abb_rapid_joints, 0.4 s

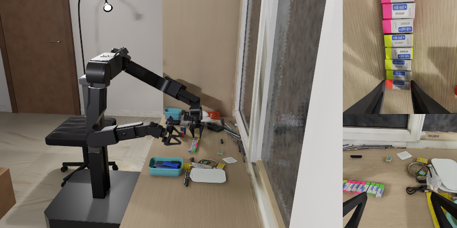R joints 4 6 -1 -106 -4 0 32, 446 -236 105, 94 -1 -34, 0 -100 3, 99. L joints 61 -4 -72 37 24 -58 -41, 540 5 15, 8 -19 -98, -98 14 -10, 39. Camera 545 -1772 813, -9 94 -34, 100 9 0
T_ROB_R: MoveAbsJ [3.5,5.8,-0.9,-105.9,-4.3,0.3,31.9], vmax, fine, tool0;
T_ROB_R: g_MoveTo 98.9;
T_ROB_L: MoveAbsJ [61.2,-3.9,-72.4,37.1,23.9,-58.1,-41.3], vmax, fine, tool0;
T_ROB_L: g_MoveTo 38.7;

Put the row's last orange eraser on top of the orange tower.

T_ROB_R: MoveAbsJ [3.6,6.0,-1.0,-105.7,-4.6,0.4,31.7], vmax, fine, tool0;
T_ROB_L: MoveAbsJ [61.7,-5.1,-72.0,38.0,24.4,-59.0,-41.7], vmax, fine, tool0;
T_ROB_L: g_MoveTo 26.0;
